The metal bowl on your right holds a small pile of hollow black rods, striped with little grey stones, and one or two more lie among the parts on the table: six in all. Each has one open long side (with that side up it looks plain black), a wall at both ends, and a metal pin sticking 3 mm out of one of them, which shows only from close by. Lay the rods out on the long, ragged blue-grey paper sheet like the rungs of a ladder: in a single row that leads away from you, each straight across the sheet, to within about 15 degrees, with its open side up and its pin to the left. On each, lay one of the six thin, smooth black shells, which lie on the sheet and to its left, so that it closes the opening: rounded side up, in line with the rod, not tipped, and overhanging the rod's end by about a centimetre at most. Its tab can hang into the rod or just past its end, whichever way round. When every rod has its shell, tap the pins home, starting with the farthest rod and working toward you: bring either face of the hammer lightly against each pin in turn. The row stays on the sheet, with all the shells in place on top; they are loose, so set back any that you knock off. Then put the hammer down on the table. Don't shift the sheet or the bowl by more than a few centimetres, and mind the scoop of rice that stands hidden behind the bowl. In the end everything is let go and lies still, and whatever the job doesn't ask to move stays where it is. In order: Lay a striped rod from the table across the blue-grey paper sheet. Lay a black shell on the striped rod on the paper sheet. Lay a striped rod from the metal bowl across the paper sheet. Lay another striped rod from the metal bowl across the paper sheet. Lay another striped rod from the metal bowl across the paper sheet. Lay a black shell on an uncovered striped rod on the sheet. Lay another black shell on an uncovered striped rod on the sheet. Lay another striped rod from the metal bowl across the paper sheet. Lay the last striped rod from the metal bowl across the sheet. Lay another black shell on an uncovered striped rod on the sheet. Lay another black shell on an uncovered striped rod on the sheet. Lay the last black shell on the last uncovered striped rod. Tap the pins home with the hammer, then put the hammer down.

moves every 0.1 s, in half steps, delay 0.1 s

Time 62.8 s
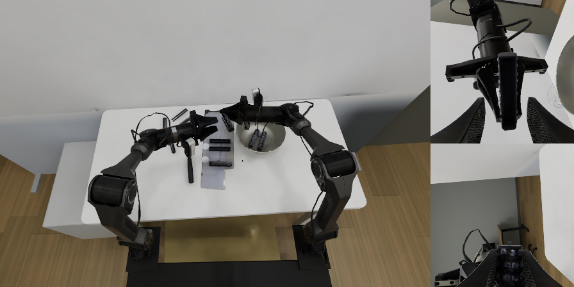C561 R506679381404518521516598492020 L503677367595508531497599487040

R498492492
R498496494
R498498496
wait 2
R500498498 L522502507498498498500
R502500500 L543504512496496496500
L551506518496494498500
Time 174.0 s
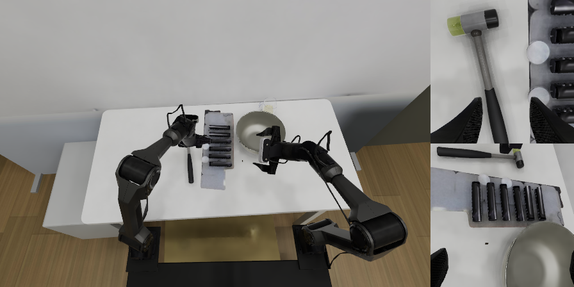C561 R536699352441569541512457590099 L473732376501598521600499501045

L477520527510478500500
L487516523508492500500
L491510518506498500500
L491504512
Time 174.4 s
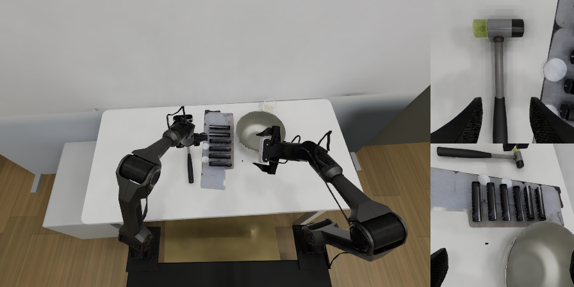C561 R536699352441569541512457590099 L471734378498597524600499510045

L493500512
L493498512
L493498512
L493498512
L493498512
L493498512
L493498512
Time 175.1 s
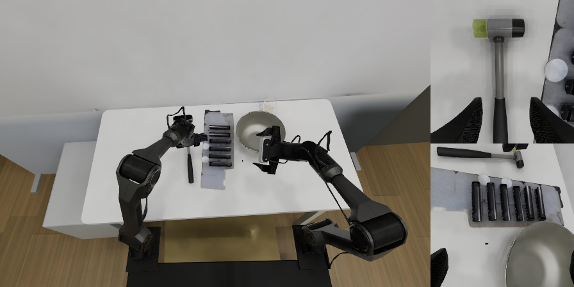C561 R536699352441569541512457590099 L471734378498597524600499510045

L494498510
L496500506
L498500504
hold
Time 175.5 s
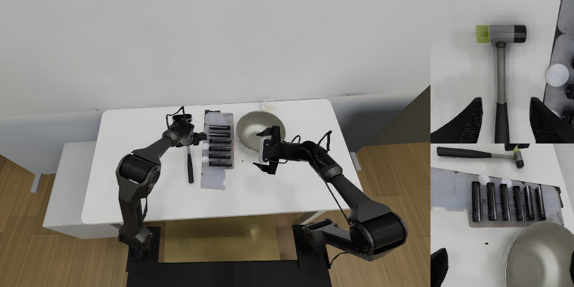C561 R536699352441569541512457590099 L470734379498596526599499510045

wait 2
L496532510
L491562518
L491574522
L493572520
